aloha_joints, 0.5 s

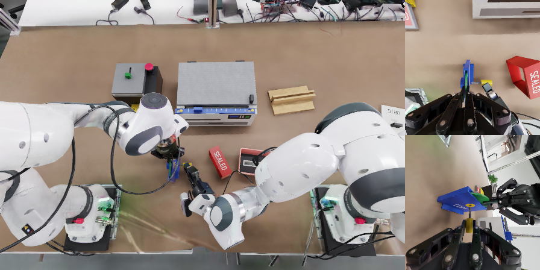R joints 65 41 30 -119 -117 108 72, 137 118 71, 78 48 -40, 47 -1 88, 19. L joints -45 -4 -14 -151 -21 137 -42, 159 183 117, -25 4 -97, -3 -100 -3, 4. Camera -14 35 938, 32 2 -95, 0 -100 -2
[-0.786, -0.074, -0.248, -2.639, -0.359, 2.396, -0.741, 0.05, 1.134, 0.723, 0.526, -2.073, -2.036, 1.876, 1.265, 0.23]

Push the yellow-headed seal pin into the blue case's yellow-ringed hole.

[-0.786, -0.074, -0.248, -2.639, -0.359, 2.396, -0.741, 0.00, 1.137, 0.740, 0.523, -2.041, -2.041, 1.882, 1.247, 0.00]
